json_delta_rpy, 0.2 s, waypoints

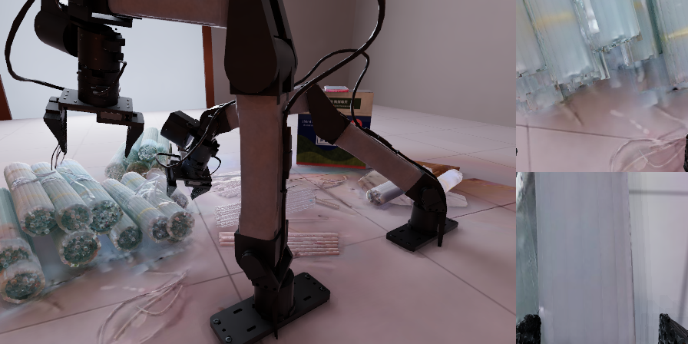R 432 214 46, 46 22 -86, -8 -95 -29, 65. L 271 408 241, 27 15 -95, -17 -96 -20, 93. Camera -311 456 383, 78 -52 -34, -55 -83 0

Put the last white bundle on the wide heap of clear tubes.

{"right": {"position": {"x": 0.8, "y": -3.2, "z": -16.0}, "rotation": {"roll": 1.1, "pitch": -1.4, "yaw": 0.6}}, "left": {"position": {"x": 0.3, "y": 0.0, "z": 0.0}, "rotation": {"roll": 0.0, "pitch": 0.1, "yaw": 0.0}, "grip": 1.00}}
